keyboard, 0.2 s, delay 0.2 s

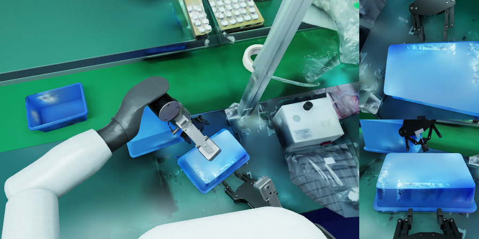R 165 813 187, -55 41 72, 79 0 61, 43. L 66 776 327, 44 90 3, -69 36 -63, 0. Camera 833, 0 90 44, 100 0 0

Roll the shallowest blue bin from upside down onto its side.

-
